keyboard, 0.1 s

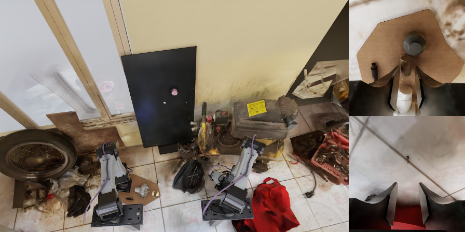R 288 1364 321, -15 98 10, 58 1 82, 39. L -342 1420 358, -30 95 0, 5 2 100, 27. Camera 1443, -2 84 54, 100 2 0

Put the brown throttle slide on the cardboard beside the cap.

R> x1 L> a1 r3 w3 z14
